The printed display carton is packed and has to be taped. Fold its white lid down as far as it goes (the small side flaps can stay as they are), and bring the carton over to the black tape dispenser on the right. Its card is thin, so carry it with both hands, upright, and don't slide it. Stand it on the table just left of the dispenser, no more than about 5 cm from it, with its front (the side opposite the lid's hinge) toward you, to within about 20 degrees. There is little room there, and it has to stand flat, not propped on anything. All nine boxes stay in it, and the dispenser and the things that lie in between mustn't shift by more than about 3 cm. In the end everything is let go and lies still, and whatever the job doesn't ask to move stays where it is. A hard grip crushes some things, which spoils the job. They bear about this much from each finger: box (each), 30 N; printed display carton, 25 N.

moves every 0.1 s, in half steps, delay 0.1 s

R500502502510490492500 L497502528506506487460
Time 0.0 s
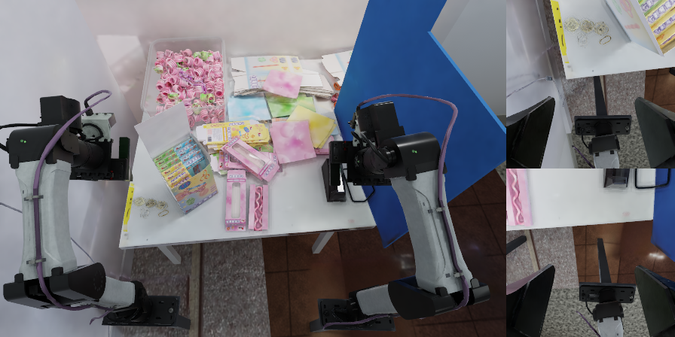C558 R561655338500587549600500500087 L412658340505589545600496498087

R499506504519482483500 L494502556513510476460
R499516506527476476500 L495502584519516465460
R500512512537474474500 L499494604525522462460
R503500517536480480500 L511484587526522470460
R499510528538482479500 L517476586530524469478
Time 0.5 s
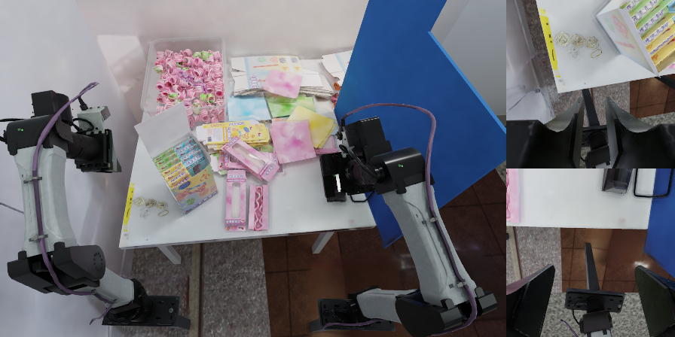C558 R559663337501584555599490514087 L409662352520586548598479496002

R491524537541480477500 L520474589530524467500
R490524531534482480500 L514474580528520470500
R485522536538482481500 L519480583526520468500
R478518543544480480500 L529478585529522465500
R484510534538484482500 L528474570526520470500
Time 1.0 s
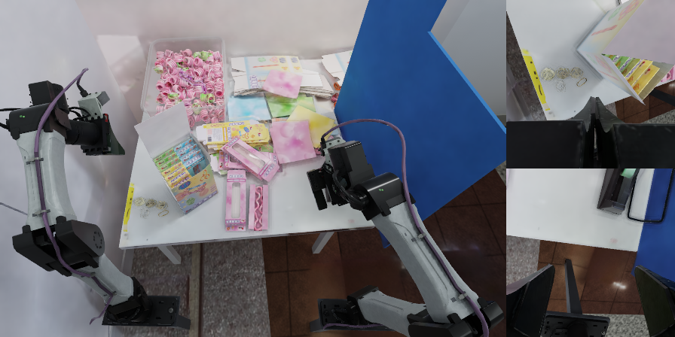C558 R556675339502576566593475526087 L411662366539575553592463485000

R475508536540484481500 L536474572528520467500
R470506541546482482500 L546472571529520463500
R457518535549476478500 L566472571532520457500
R453516536549476476500 L584478566531522455500
R467488539543486486500 L573484548523518462500
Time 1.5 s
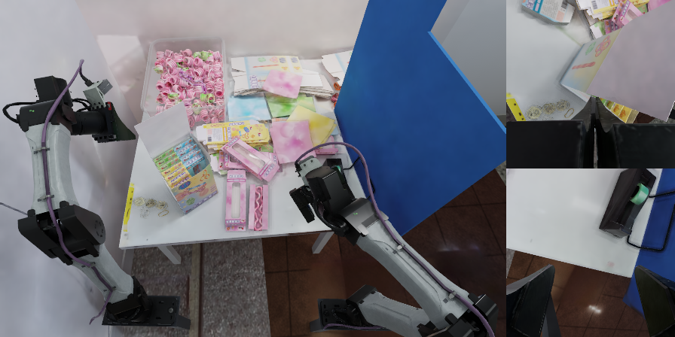C558 R548688342498565576582457538087 L418662378556559558582449472000

R463480538545486488500 L582476517516520479500
R457484537545484486500 L587464493512520492500
R463490526537488486500 L574466483509518497500
R459492525537486486500 L576476465504516501500
R453490532539488485500 L570486452503514505500
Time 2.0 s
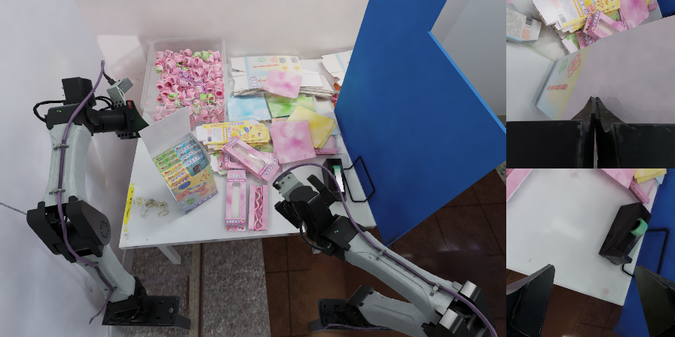C558 R540692345492551586572443540087 L431663380566553553575445463000

R457494525533488486500 L560486452503510507500
R449496523533486484500 L559498454504512509500
R445490524537484484500 L555514457504512511500
R451488522535488488500 L543516465502510511500
R444490518533488488500 L537530474504512513500
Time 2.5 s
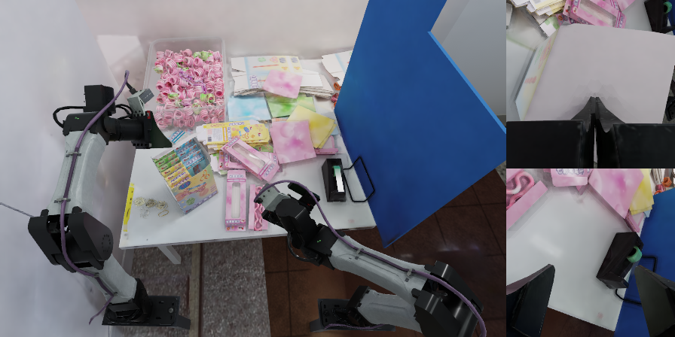C558 R530698347485540590557429541087 L443668371567559544574446460000

R435484521534488490500 L530540483506512513500
R421488518537484488500 L521552487505516515500
R418492516537482484500 L515550497505518517500
R416486515537484486500 L505538507510516514500
R412478514539484487500 L500546512508512510500
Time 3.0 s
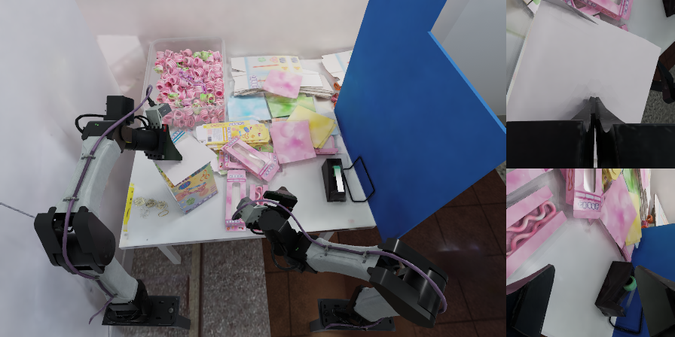C558 R515703349475529592541417538087 L447677369565565539575451455000

R438466515531490496500 L498542510505508505500
R434456516533490498500 L498538510504506503500
R421450520535488500500 L498530512504506503500
R430456516528490501500 L497530508502504502500
R427466511525490498500 L489512514498502500500
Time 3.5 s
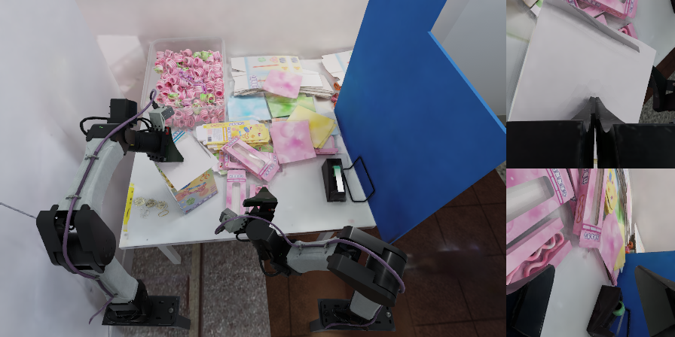C558 R502705350467520592528409530087 L447680370566564539574453453000

R421462512524492500500 L482494521497500495500
R431464512520494504500 L484492519495500495500
R433470508518494501500 L470480529490496486500
R438472507518494499500 L461466534488494475500
R433474508518494499500 L461460538487494471500
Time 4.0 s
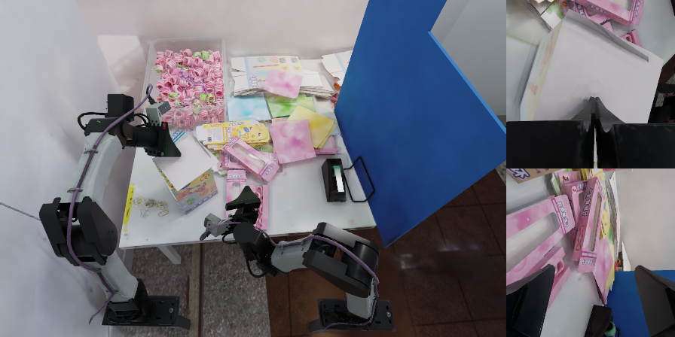C558 R491704352461514591522405524087 L442679377566563541575450456000

R432478506518492499500 L460472540484494465500
R432478504516492499500 L467486539481494462500
R430476506516492499500 L466494543479494458500
R428478505514492501500 L470518539478492455500
R428480503512494500500 L478534533478492453500
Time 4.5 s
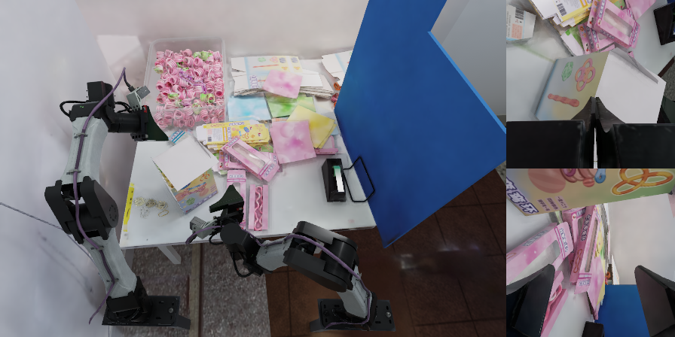C558 R479704353457509590516403518087 L431679390572554544569436466000

R430482504510494502500 L486542530480492456500
R438484503510494502500 L497552530486490455500
R449488501508496499500 L504562525487490457500
R459492501506496499500 L507564520489490459500
R467492500506496499500 L504536521498494467500
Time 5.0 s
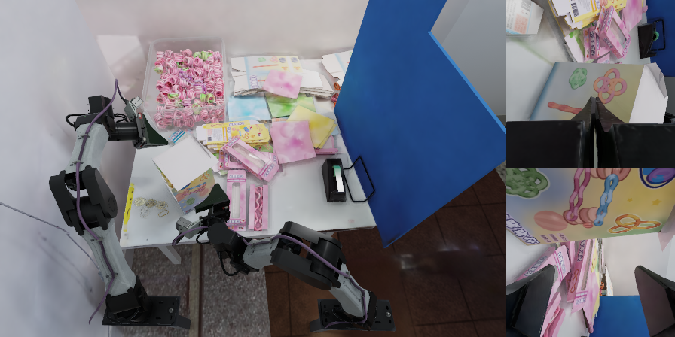C558 R469703354454506589515402514087 L429692393578545543556419483000

R476492500 L505524517501494470500
R480494500 L506522511501496472500
R482492501 L507524505499496473500
R480492500504496501500 L505514505502496478500
R482492499 L503508505504498480500
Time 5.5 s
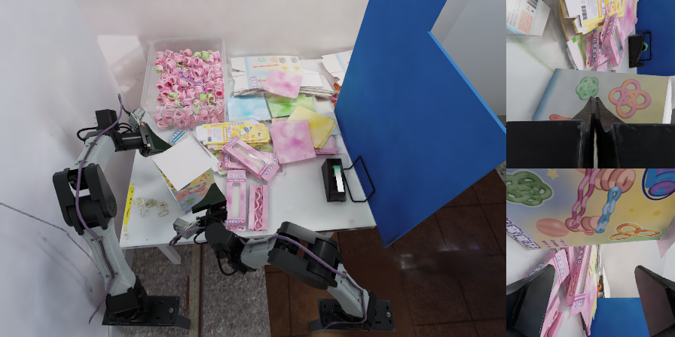C558 R468703354454505589513402513087 L431700395580537547547413489000

R482492499 L502504502503500482500
R482492499 L502500502503500482500
R482492499504496503500 L502504498501500482500
R482494499 L503508496499500484500
R488496498 L501504496501502486500
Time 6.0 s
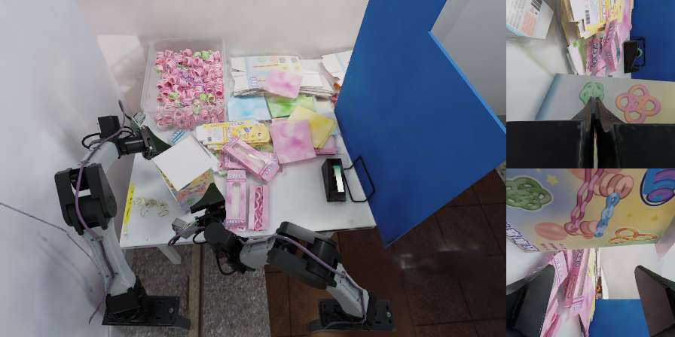C558 R467703354453505588512401512087 L432703395581533549542410491000

R492494499 L500498498502502488500
R498492500 L499498496502504488500
R500494500 L499498494500504490500
R500496500 L499498492500504490500
L499498492499504492500
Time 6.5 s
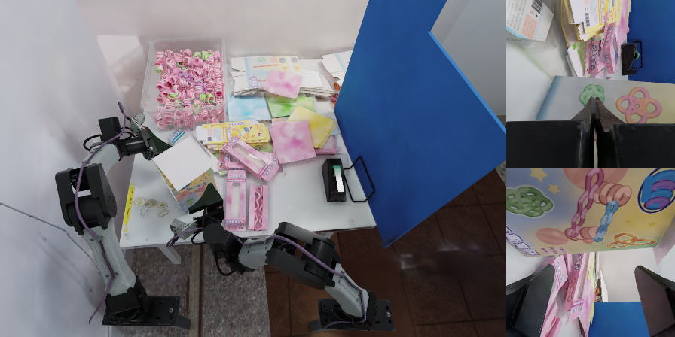C558 R466702354452504588513401511087 L432703396581532550541409491000

L499500492499504492500
L499500492499504492500
L501502494499504494500
L501504496
L502506498
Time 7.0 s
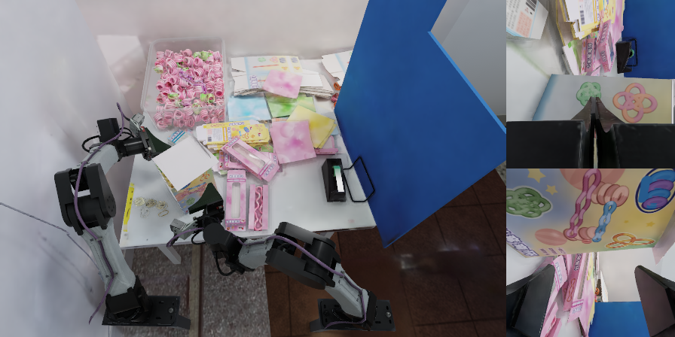C558 R466702354452503588513401511087 L431702395583528548537408490000

hold
hold
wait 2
R481498503 L501498484
R462498505 L502496466
R466500506 L502494468
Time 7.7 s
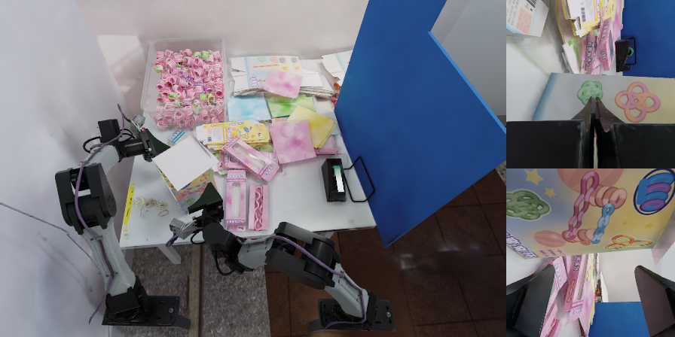C558 R463700354452501588516402510087 L432705393583529547536407493000

R470512507499502494500 L502476468508500503500
R478522510496504489500 L503454474517502505500
R477524512496504489500 L505450472519502508500
R482522511496504487500 L504450478519502508500
R486522510496504489500 L503454482519502508500
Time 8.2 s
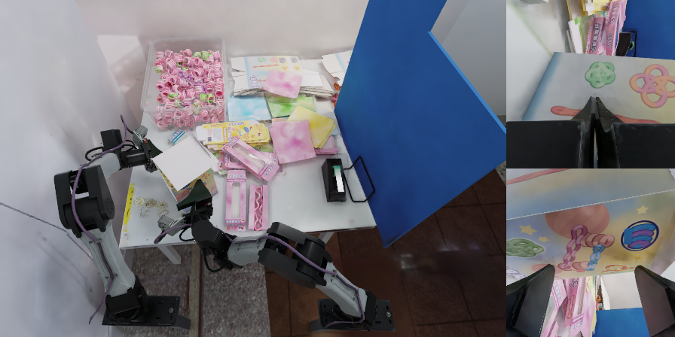C558 R456699356451499587518402509087 L433707386584530546535406498000

R493522507496504489500 L500458488519502508500
R497522508496502489500 L500460488517502505500
R494522509496502489500 L504462487515502505500
R494520509496502491500 L509462485512502502500
R496520509496500491500 L513462482510504502500
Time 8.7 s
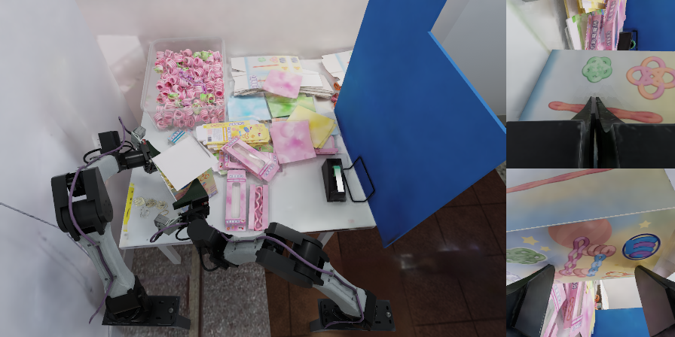C558 R454699356452500588516402509087 L432707385583529548536407494000

R496518509497498493500 L518462481504506499500
R496516509497498493500 L522462478503508496500
R495516507497496493500 L520462477503508496500
R495516507497496493500 L520462477503508496500
R495516505497496495500 L520462479503508496500
R493516505497496495500 L520462479503508496500
R493516505497496495500 L520462479503508496500
R493516505497496495500 L520462479503508496500
R495516505497496495500 L520462479503506496500
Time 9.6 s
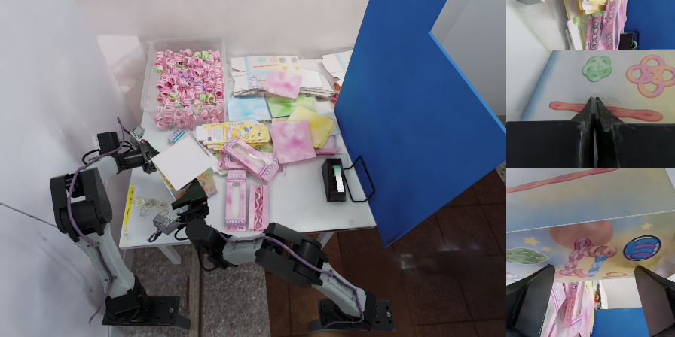C558 R454699356452500588515402509087 L432706385582529549538408492000

R495514503497496495500 L520468479499506494500
R499512504 L520478479495508493500
R499512506 L522490482494508491500
R499512506 L522494482492508488500
R499512506 L522494482492508488500
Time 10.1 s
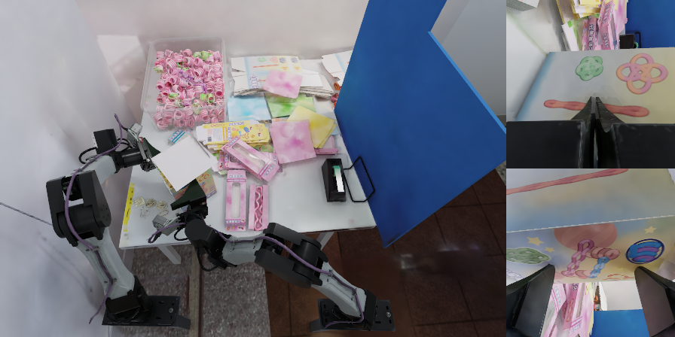C558 R453700356452501588514401509087 L432703385581530550540409489000

R499512506 L522494482492508488500
R499512506 L522494482492508488500
R499512506 L522494482492508488500
R499512506 L522494482492508488500
R499512506 L521494484492508488500
R499512506 L522494482492508488500
R499512506 L522494482492508488500
R495502505 L527494476489512484500
R489492506498498500500 L529496473483518481500
R488484508500498502500 L534492468484520477500
R488476508501496506500 L541488465480520474500
R490466510502496511500 L543486463479520470500
R492454511506496513500 L545480464479520468500
R492442511505496515500 L548472462481522468500
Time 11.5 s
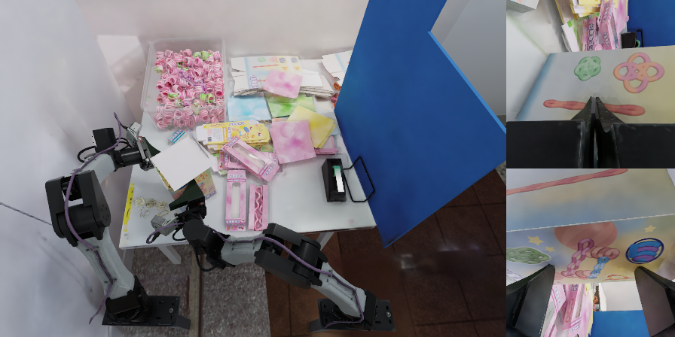C558 R452700356451502587513401510087 L431702385581530550542410487000

R496432511507498518500 L548464462482522466500
R498424512507498518500 L550456462484522467500
R502418513507498518500 L552450461484522467500
R504410513507498518500 L554442459484522467500
R506404511507498518500 L556432459484522467500
R508396510507498518500 L559424458484522467500
R511388508507498518500 L561414456485522469500
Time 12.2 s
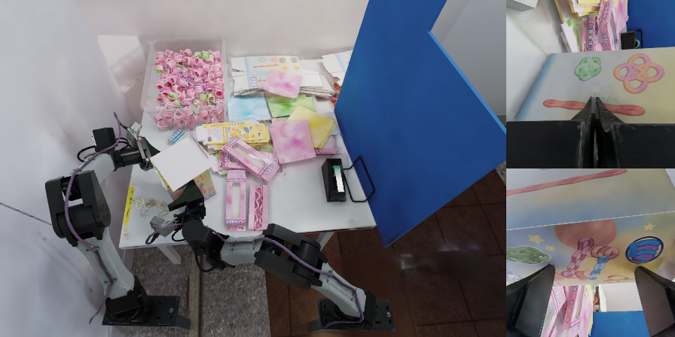C558 R452699355451502587513401510087 L431701385581531549541410487000

R515384509507498516500 L561410456485522469500
R515386507507498516500 L563412455485524469500
R519392506505498515500 L569418454483524469500
R524396504505498515500 L573422454481524468500
R530400503505500515500 L582424454481526468500
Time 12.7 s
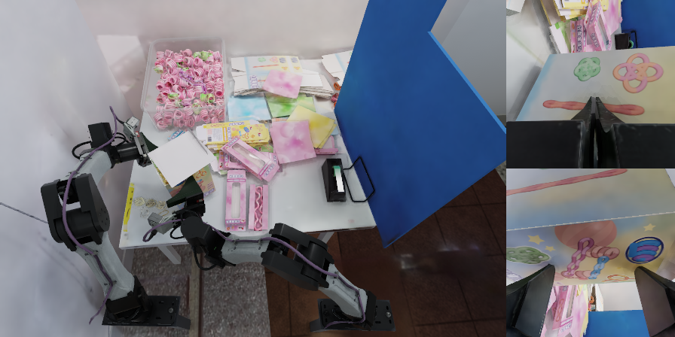C558 R453692355451502587514401510087 L432694384581530550541410486000

R536402503505502515500 L590424451481528468500
R549404501505504515500 L602426452483532469500
R555406500505504517500 L611426449483532469500
R567408498505506517500 L623426449483536470500
R573412499505508517500 L629426448485536471500
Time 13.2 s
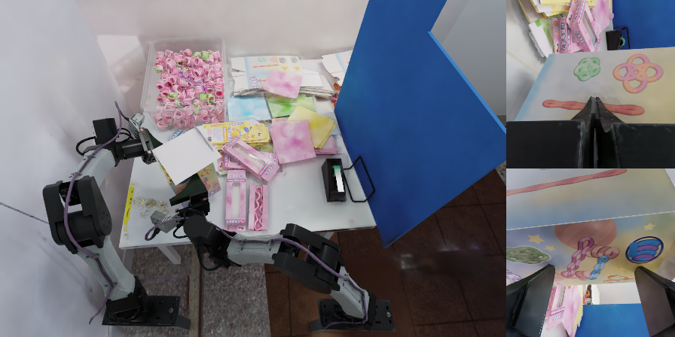C558 R459686353454503589513401510087 L440689383584528546538409486000

R584416499505510517500 L638428446485538471500
R589416500507514518500 L642428445485538473500
R596420499505514517500 L645432441487540473500
R598422500505516517500 L645434439486540475500
R574430505505510517500 L616442442488536475500
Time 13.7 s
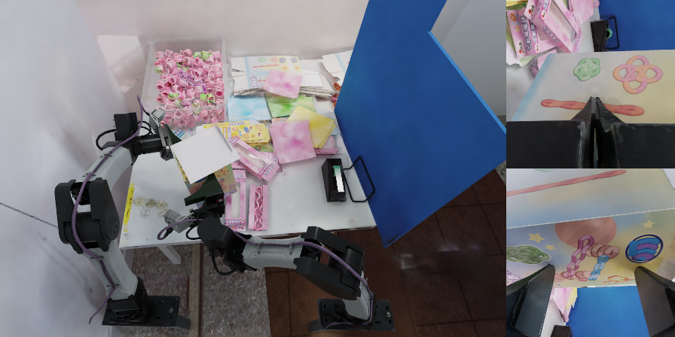C558 R473681350461503592512401509087 L457684382589527538534407486000

R574438505507512520500 L612450441488536477500
R578444506507512520500 L617454440490538478500
R593446505507516520500 L633458437490542478500
R601448504507518520500 L642462436490544478500
R601452506507518520500 L641466438490544478500
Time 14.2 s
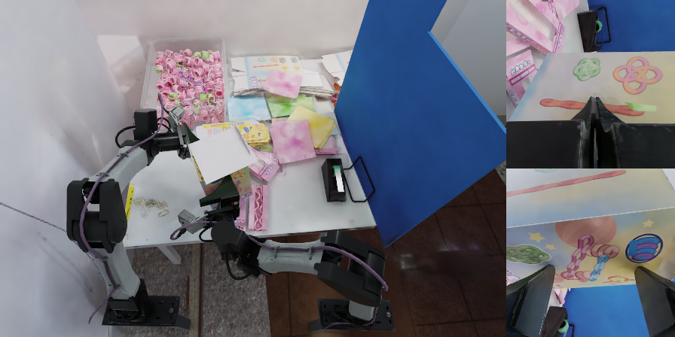C558 R485678347468504595512401508087 L471682381591525532531406486000

R600456508507518520500 L643468441488546477500
R599460512507520520500 L645472443488548477500
R601462514505520519500 L646474445488550477500
R605462517507520520500 L646474445488550477500
R605462515507520520500 L647472443490550478500
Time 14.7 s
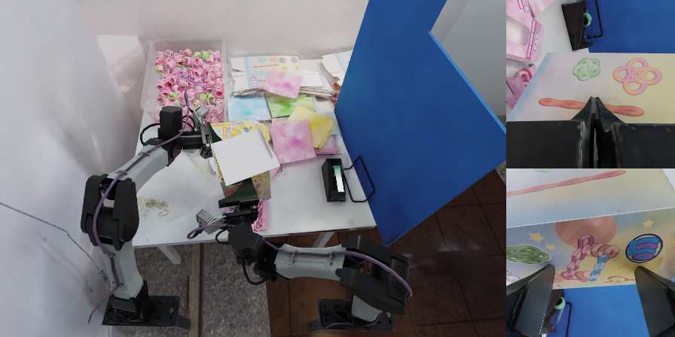C558 R499678345477504597511401507087 L489681380594524524528405486000

R605464515507522520500 L647472441490550478500
R607464515507522520500 L645470439489550480500
R607466515507522520500 L643472439491550480500
R607466515507522520500 L644472437491550480500
R607470513507524518500 L644474433491550480500
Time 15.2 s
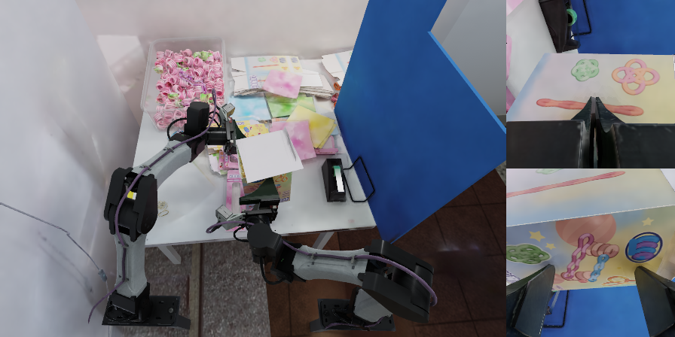C558 R513677346485503599513401505087 L507680381597521515523404486000

R608472512507524518500 L643478430491550482500
R606474509507524516500 L641478428491550482500
R604476507507522516500 L638480424491550484500
R597486505506520513500 L628492420488548486500
R589498504506518513500 L619506418488546488500
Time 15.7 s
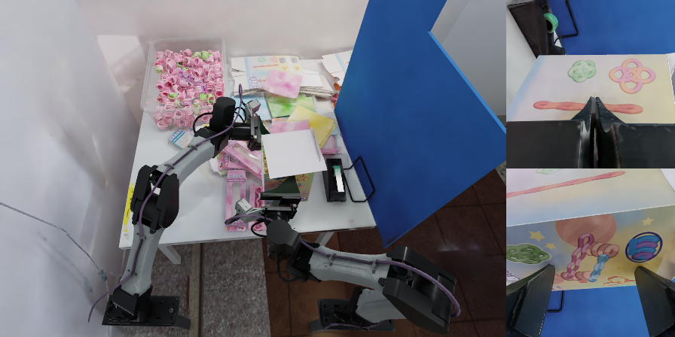C558 R528676347496502600516401503087 L525679383599516506517403484000

R577510502506518511500 L607520416488546490500
R569516500506516511500 L599526416488544490500
R559520501508514514500 L587528414490542488500
R551520501509512516500 L574528416492540488500
R542524504511512516500 L566532418494540487500
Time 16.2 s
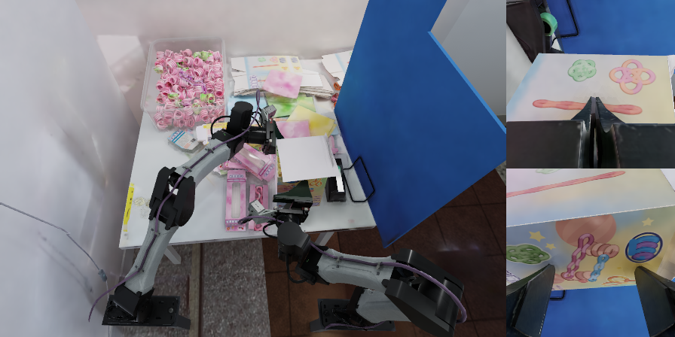C558 R536683347501504600514401504087 L534687382599517501517402490000

R536528504511510516500 L563534420499540486500
R530526503513508519500 L561534420501540484500
R528520503513508519500 L560530417503538482500
R526514503513508519500 L556522417505538483500
R524510502511508516500 L554522416505538483500
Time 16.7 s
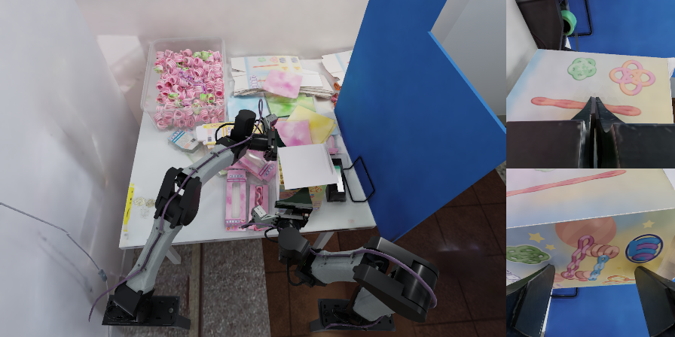C558 R537693347502503600515401503087 L535696383598518500518402492000

R524508502510506514500 L552524416503538484500
R524510500508506512500 L552528416501538486500
R522508500504504509500 L552532414498538487500
R522508500503504507500 L550532416496536489500
R525504496503506507500 L545528429497530491500
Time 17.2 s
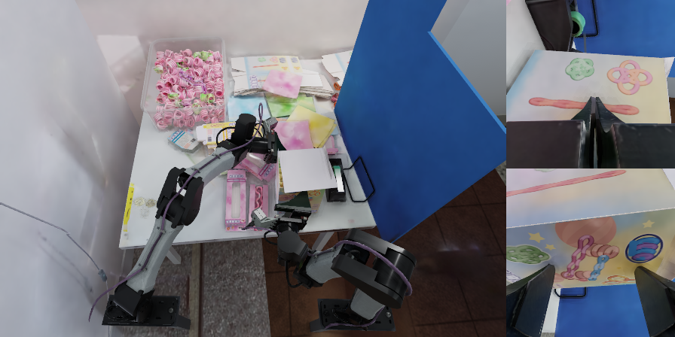C558 R537698347503503600515401503087 L536700383598518500518402492000

R527504495503508505500 L541526444499524492500
R532500494503510505500 L536522460503518492500
R534498492503512505500 L534520472506514491500
R534496490503512505500 L530518481506510491500
R536498490502512502500 L528518489508506491500
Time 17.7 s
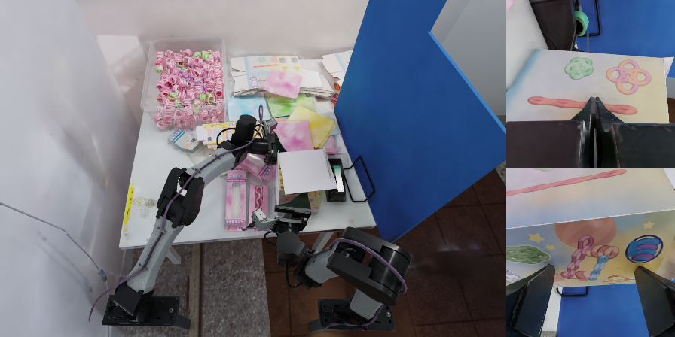C558 R538699347504503600515401503087 L536701383598518500518402493000

R536498490502512502500 L526520491508506491500
R534496490502512502500 L525516494508506491500
R534496490502512502500 L526512501507506493500
R534496490502512502500 L526508505507506493500
R534496490502512502500 L525506509507506493500
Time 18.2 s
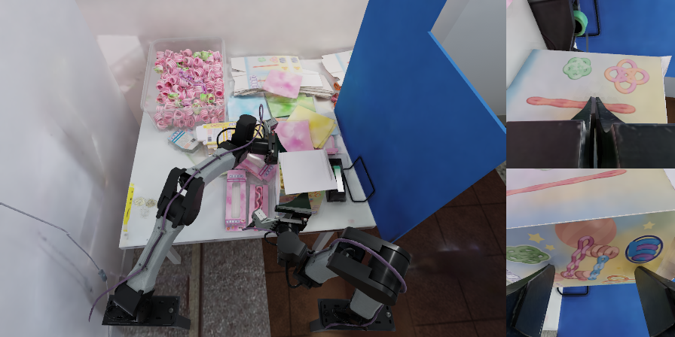C558 R538700347505503600515401503087 L536699383598517499517402492000

R530496491502510502500 L520514512505502495500
R523492494504508503500 L518528513
R515490495503506505500 L516538513
R509488496505504505500 L518540515
R503490496503502505500 L517542517
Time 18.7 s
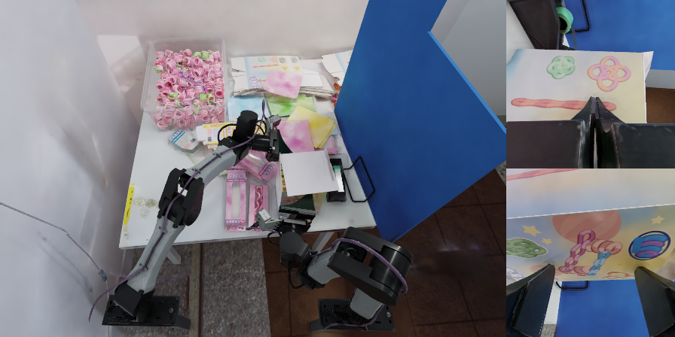C558 R542700346508503600515401502087 L537696382599515495515402490000

R501496496 L517542519502494498500
R500498498 L516542521504494499500
L513542521504492501500
L509534520504492501500
R496500499 L503518519504492499500
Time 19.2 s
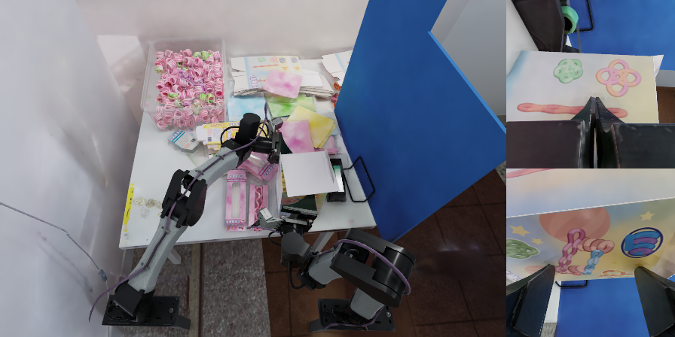C558 R542699346509503600516401501087 L539701382599515494515401492000

L501504518506492499500
L499494518506492499500
L497492516506494499500
L497494514504496499500
L496494509
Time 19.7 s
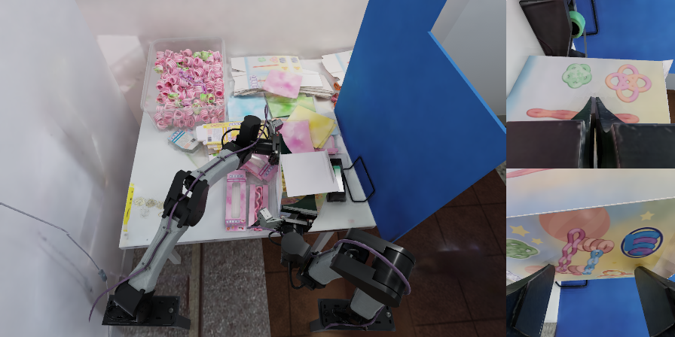C558 R542699346509503600516401501087 L540701383599515496515402490000

L497496508
L495502503
L496504501
L498504500
hold
L498504500
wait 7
R500500488500502500500 L495486505500498502500
R502500476499504504500 L492472511501498504500
R509492451497508508500 L474448511505496507540
R519486430496512509500 L457426514508494510540
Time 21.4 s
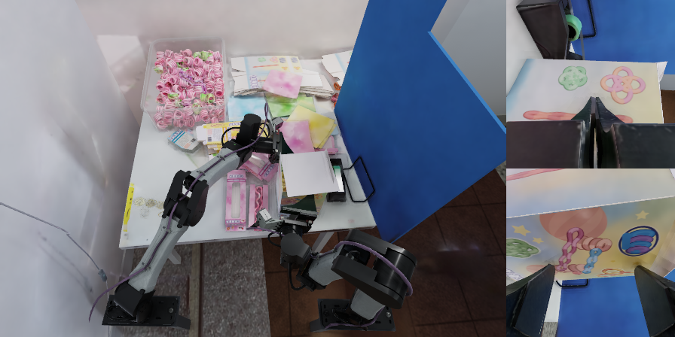C558 R541698343509503600519402501087 L540699384599515497514402488011

R523490439495514505500 L455438510506494509540
R533484443491520504500 L438408503514492511540
R540478446487526504500 L426382495522490512540
R535462454489526506500 L425384486524492513526
R530462467491524504500 L435398488523492510507
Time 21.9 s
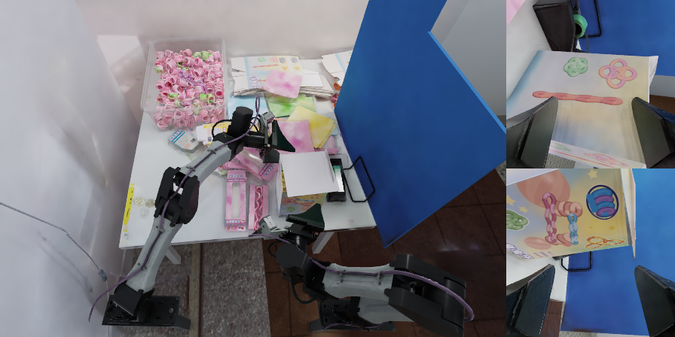C558 R542690333514507599534406502087 L529692386597523502523404485085

R533478474489520494500 L450430487518494511500
R537488478490518488500 L460462485510496512500
R532486481494514489500 L466474484506496511500
R525482484497512493500 L468468484504496509500
R521476486501512496500 L468454486507496505500
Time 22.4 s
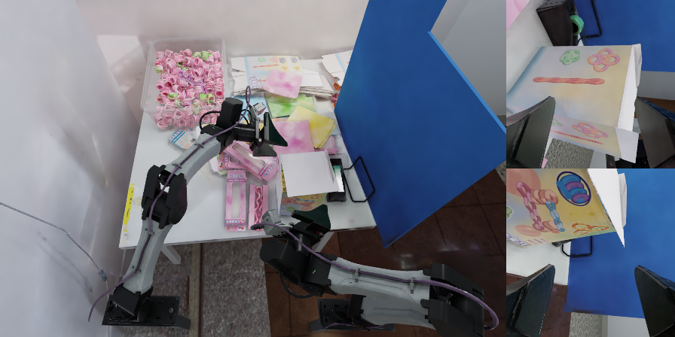C558 R546687330521514597536407506087 L523690386596528506529406480087

R517472487503510496500 L468440486509496504500
R516470489503510496500 L468438486511496504500
R514474490503508494500 L472440485509498504500
R511478494503508492500 L478448486508498501500
R509484496506506491500 L482454487506500501500
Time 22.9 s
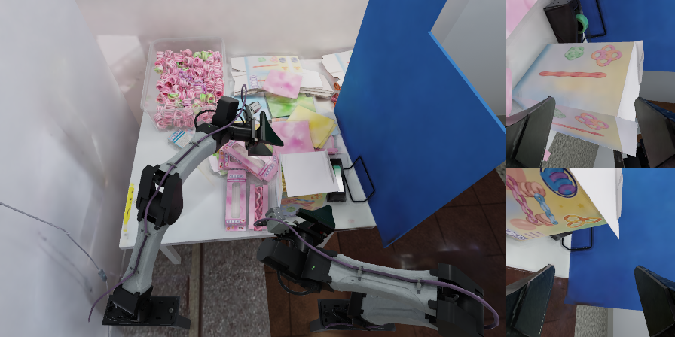C558 R547684328524517596541409506087 L520687386595530509531408478087

R504486499506504491500 L486456485
R502486498506504489500 L486454487
R502486500506504489500 L486452487
R502488500506504491500 L486452487
R502490500503502494500 L488454488
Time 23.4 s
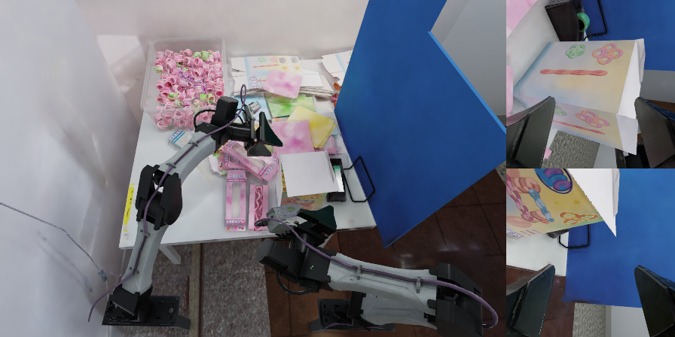C558 R548683328526515595538408504087 L519686385595531508532408478087

R500494500 L494464491
R498496500 L497484495
L500506498
L500516500
L502514500
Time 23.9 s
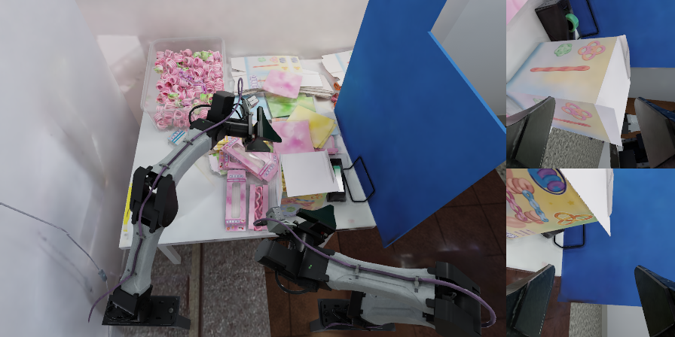C558 R548682328526514595537407503087 L518680384595530509531408475087

L502512502
L502510502
L502510502
L502510502
L502510502
L502510502
L502508502
L502508502
L502508502
L502508502
L502508502
L502508502
L502508502
L502506502
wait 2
